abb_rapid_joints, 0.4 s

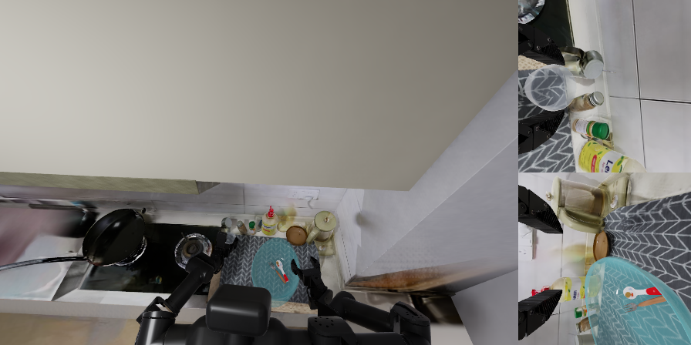R joints -38 -83 89 -127 109 11 38, 402 -277 222, 81 15 -57, -18 98 0, 85. L joints -14 24 -35 -89 38 27 23, 553 125 114, 80 -16 -58, -19 -98 1, 70. Camera -42 -32 1411, 65 0 -76, 4 -100 3
T_ROB_R: MoveAbsJ [-37.7,-83.4,89.0,-127.0,109.1,11.4,38.0], vmax, fine, tool0;
T_ROB_R: g_MoveTo 85.3;
T_ROB_L: MoveAbsJ [-14.4,23.7,-34.9,-88.9,37.9,26.9,22.8], vmax, fine, tool0;
T_ROB_L: g_MoveTo 70.4;

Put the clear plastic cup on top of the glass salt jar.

T_ROB_R: g_MoveTo 85.9;
T_ROB_L: MoveAbsJ [-30.6,21.7,-34.4,-73.4,37.5,29.9,12.0], vmax, fine, tool0;
T_ROB_L: g_MoveTo 64.0;
